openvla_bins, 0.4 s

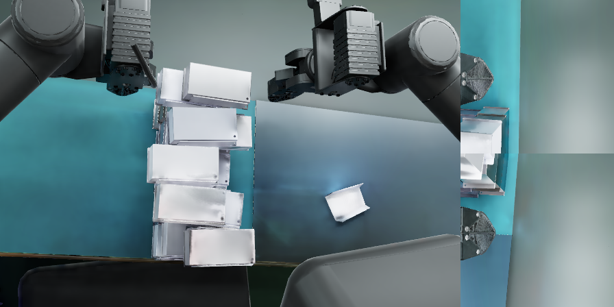R 82 -103 970, -36 15 92, 93 4 36, 0. L -170 -106 894, -22 14 97, 98 5 21, 0. Camera 967, 29 -17 -94

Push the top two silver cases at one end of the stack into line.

124 131 129 123 131 130 0 132 124 131 124 125 126 0
